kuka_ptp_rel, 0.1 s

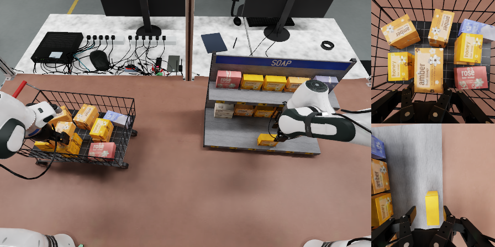R joints 14 4 -2 -136 1 143 106, 503 -411 135, 3 1 -100, -100 8 -2, 68. L joints -2 -35 1 -160 2 136 0, 386 533 241, 18 1 -98, -4 -100 -1, 63. Camera -6 10 1011, 54 1 -84, 2 -100 0

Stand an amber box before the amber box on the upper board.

R: PTP_REL {A1 0.00, A2 -0.03, A3 0.00, A4 -0.01, A5 0.00, A6 -0.05, A7 -0.01}
R: GRIP(68.2)
L: PTP_REL {A1 -0.85, A2 -0.03, A3 0.03, A4 0.43, A5 -0.18, A6 -0.45, A7 1.32}
L: GRIP(22.2)
